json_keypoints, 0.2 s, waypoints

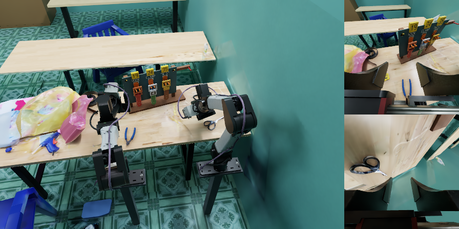R 333 -249 93, 61 -10 -79, 78 26 57, 56. L 320 217 220, 97 -22 -9, -22 -98 0, 87. Camera -539 74 974, 69 -10 -72, -14 -99 0
{"right": {"points": [260.5, -236.3, 188.1, 303.3, -258.4, 71.7, 363.1, -238.6, 115.1]}, "left": {"points": [203.8, 242.9, 230.3, 308.8, 164.7, 219.8, 332.0, 268.9, 219.5]}}

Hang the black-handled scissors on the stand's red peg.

{"right": {"points": [240.0, -247.5, 192.7, 247.4, -294.9, 72.3, 329.0, -247.4, 98.5]}, "left": {"points": [203.8, 242.9, 230.4, 308.7, 164.6, 219.9, 332.1, 269.0, 219.7]}}
